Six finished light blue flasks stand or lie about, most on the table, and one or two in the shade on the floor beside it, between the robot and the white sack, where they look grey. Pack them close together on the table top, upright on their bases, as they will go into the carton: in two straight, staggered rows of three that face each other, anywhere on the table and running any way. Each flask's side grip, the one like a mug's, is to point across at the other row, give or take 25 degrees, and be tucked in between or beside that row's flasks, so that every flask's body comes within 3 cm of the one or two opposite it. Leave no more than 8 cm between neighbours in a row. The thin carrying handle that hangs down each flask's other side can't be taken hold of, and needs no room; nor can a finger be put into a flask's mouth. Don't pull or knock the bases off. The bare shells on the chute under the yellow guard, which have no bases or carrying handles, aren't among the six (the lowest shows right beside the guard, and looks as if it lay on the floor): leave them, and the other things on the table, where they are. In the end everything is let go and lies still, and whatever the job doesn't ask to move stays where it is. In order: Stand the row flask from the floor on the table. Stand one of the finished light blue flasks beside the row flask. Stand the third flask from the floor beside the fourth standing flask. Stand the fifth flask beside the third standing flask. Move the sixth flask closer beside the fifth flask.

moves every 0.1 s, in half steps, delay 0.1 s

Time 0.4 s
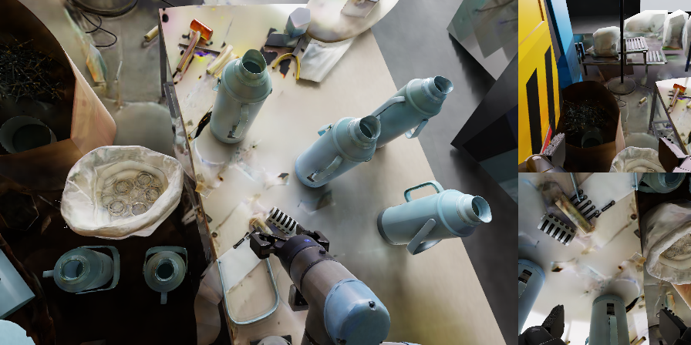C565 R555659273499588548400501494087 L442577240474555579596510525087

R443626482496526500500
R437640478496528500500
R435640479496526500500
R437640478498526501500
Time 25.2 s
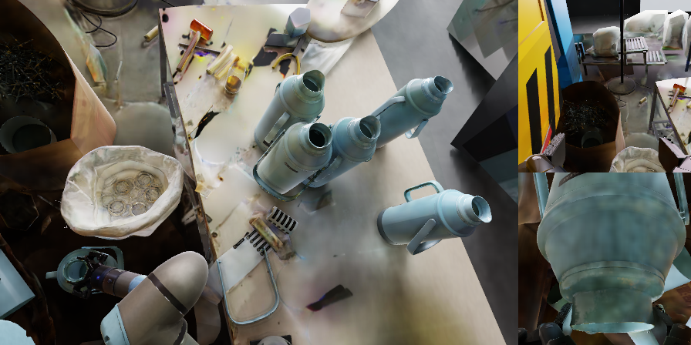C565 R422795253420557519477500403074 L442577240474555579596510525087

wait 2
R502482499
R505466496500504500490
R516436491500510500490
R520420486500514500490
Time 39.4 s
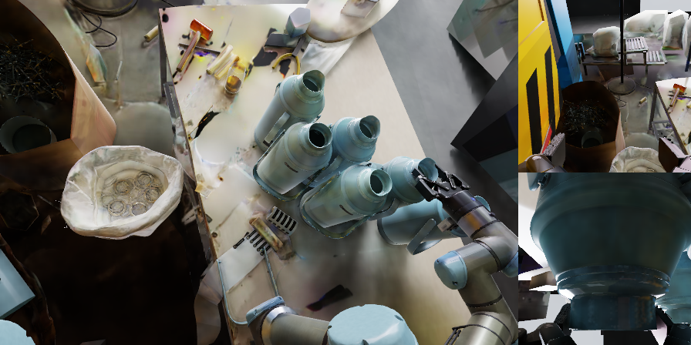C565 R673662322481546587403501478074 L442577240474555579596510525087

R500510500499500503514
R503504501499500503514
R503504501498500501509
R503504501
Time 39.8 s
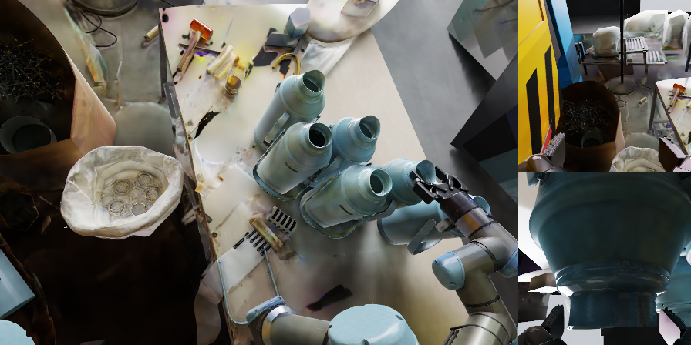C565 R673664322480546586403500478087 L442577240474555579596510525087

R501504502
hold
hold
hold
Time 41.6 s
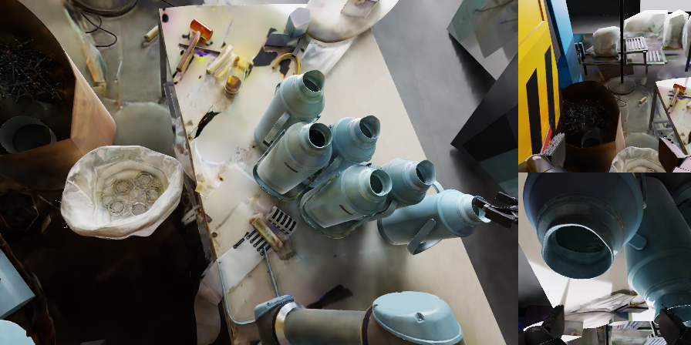C565 R711650298484574565403500476087 L442577240474555579596510525087

R548498469488498497500
R520500486495500498500
R508500494
hold
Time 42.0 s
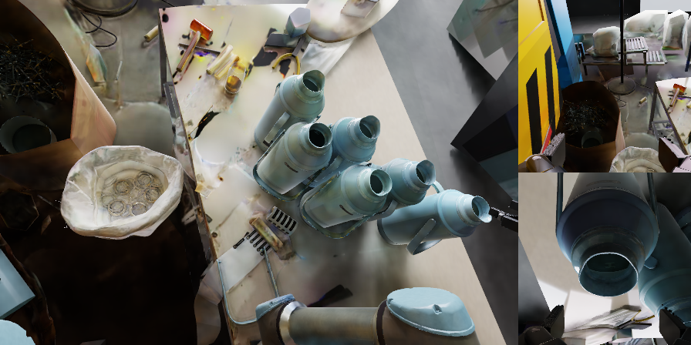C565 R718650293484579559403500475087 L442577240474555579596510525087

hold
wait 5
R501510502
R501518502
R499542507
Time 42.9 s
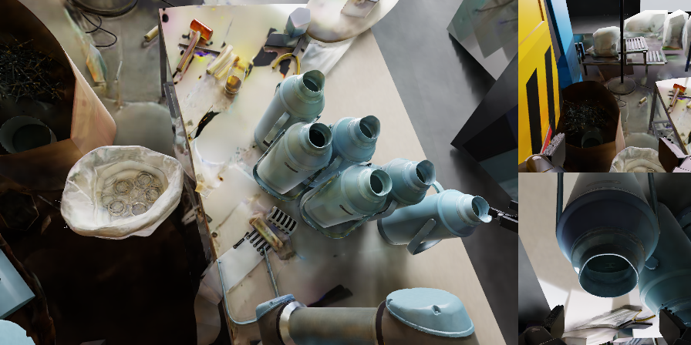C565 R718651293485579560403500475087 L442577240474555579596510525087

R499556512
R496564515
R497556512
R496542511
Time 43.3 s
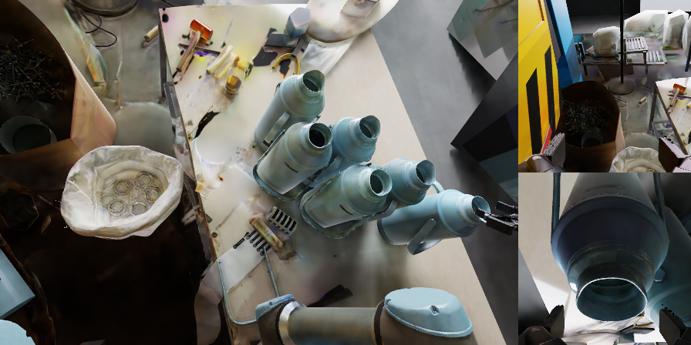C565 R718660295485579560403500475087 L442577240474555579596510525087

R497532508
R498516505500500500460
R499508503498500501460
R498500501500500500460
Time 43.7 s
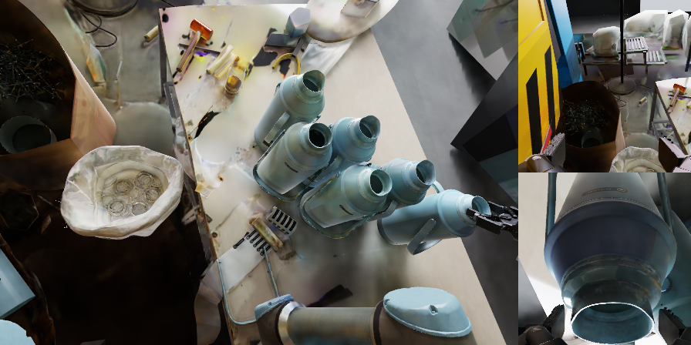C565 R718666296485579560403500475080 L442577240474555579596510525087

R498500501500498500460
R500494500500498500460
R501486502500500500460
R501472502
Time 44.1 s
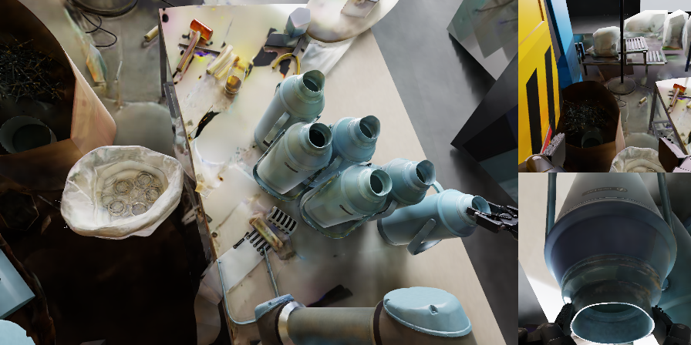C565 R718665296484579560403500475073 L442577240474555579596510525087

R501464502
R498460501
R500470500
R500488500
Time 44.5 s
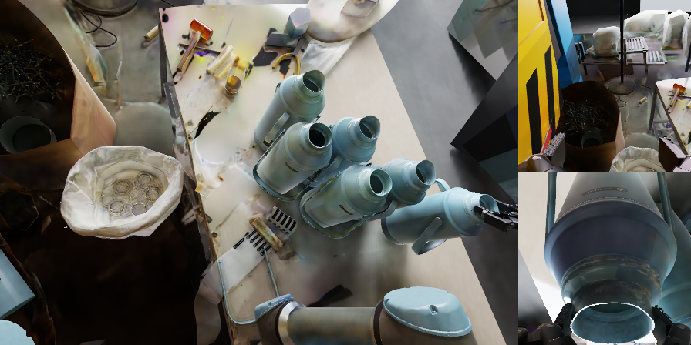C565 R718659296485579560403500475073 L442577240474555579596510525087

R501494502
hold
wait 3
R494500496500504500490
R487500491500510500490
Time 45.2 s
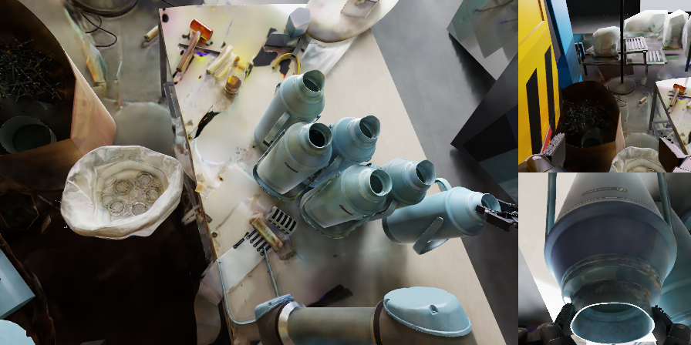C565 R718658296485579560403500476073 L442577240474555579596510525087

R465498472500528500490
R449496455500542500490
R418498437500566500490
R404496430500578500490
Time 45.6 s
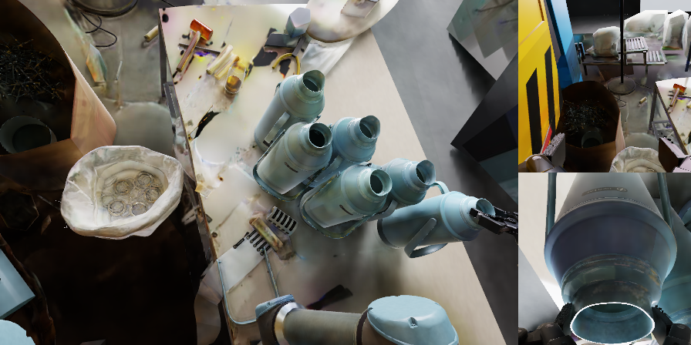C565 R711659291496579562400500494073 L442577240474555579596510525087

R388496435500586500490
R389498445500582500490
R392504466500570500490
R400508474499562498490
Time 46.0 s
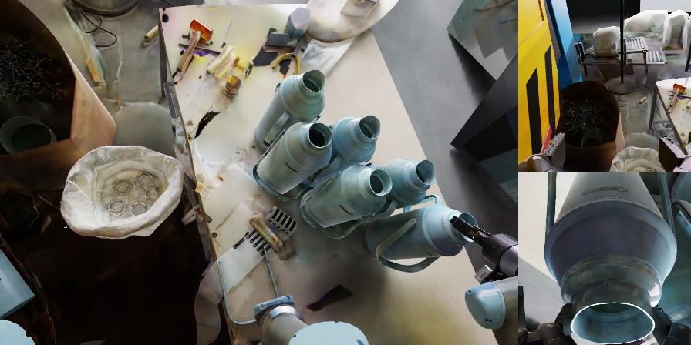C565 R692659280527579555410499544073 L442577240474555579596510525087

R426518488499544498490
R445528490499532498490
R474532496500514500490
R488530497
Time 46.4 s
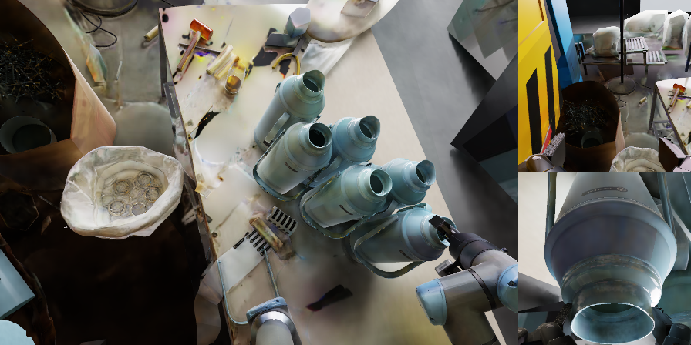C565 R679663277541579546425500566073 L442577240474555579596510525087

R500516500500500500514
R502508499500500500514
R502500499500500500515
R500500500500500500510
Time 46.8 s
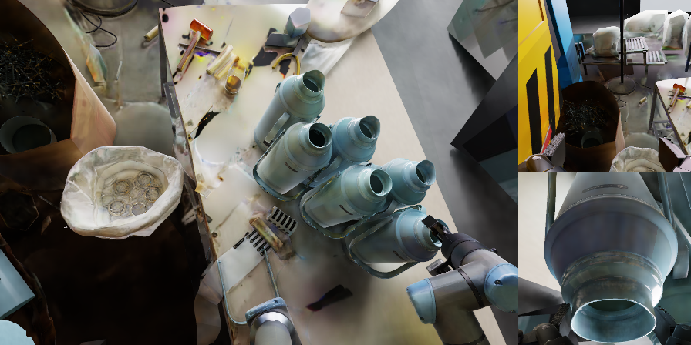C565 R678666277541579546426500567082 L442577240474555579596510525087

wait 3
R502490499
R500482500
R499456498
R498436496
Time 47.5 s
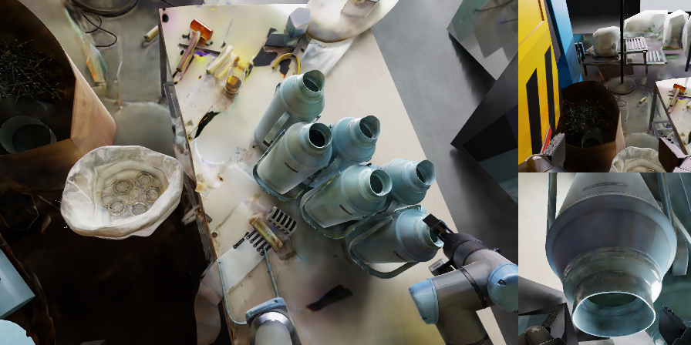C565 R678664277541579546426500567087 L442577240474555579596510525087

R493406490
R489396485
R484400483
R484416483
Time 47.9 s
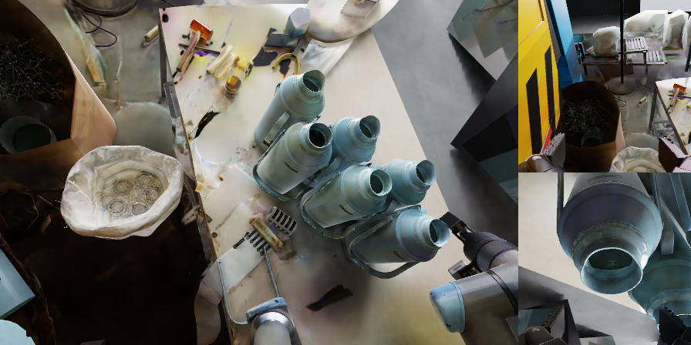C565 R677648275541579545426500567087 L442577240474555579596510525087

R487444486
R491460489
R496482495
R499490498
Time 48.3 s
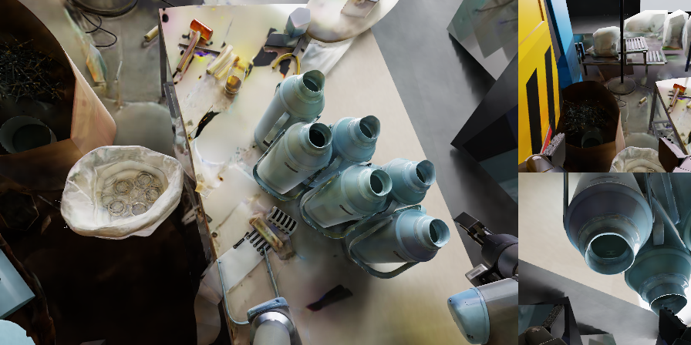C565 R674638273541579545426500567087 L442577240474555579596510525087

hold
hold
hold
hold
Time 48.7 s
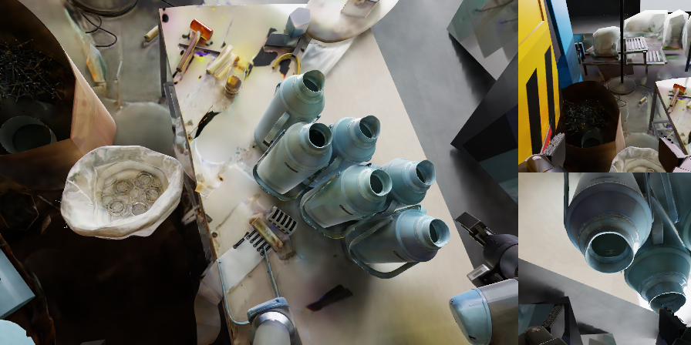C565 R674638273541579545426500567087 L442577240474555579596510525087

hold
hold
hold
hold
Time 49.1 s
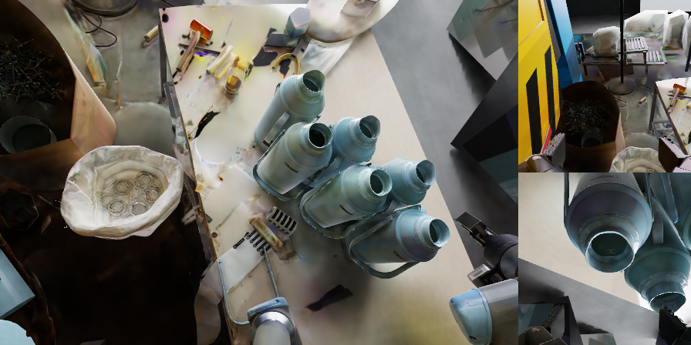C565 R674637273541579546426500567087 L442577240474555579596510525087

hold
hold
hold
hold
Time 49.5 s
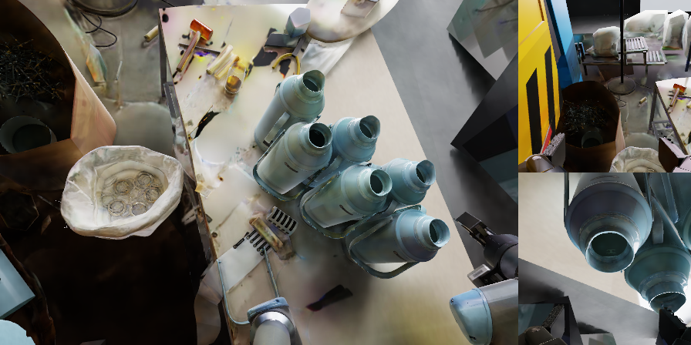C565 R674637273541579546426500567087 L442577240474555579596510525087

done
